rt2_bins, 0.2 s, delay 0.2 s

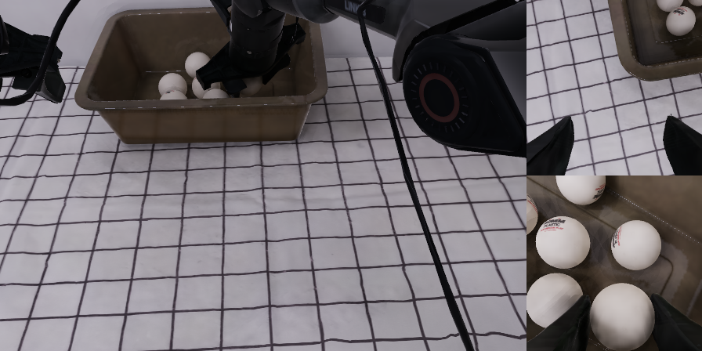R 530 1 50, 44 12 -89, 50 -86 14, 39. L 390 219 153, 45 -8 -89, -18 -98 -1, 62. Camera -16 -33 443, 69 2 -73, 0 -100 -3

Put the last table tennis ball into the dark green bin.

0 128 128 128 128 128 128 168 128 127 129 128 128 128 95
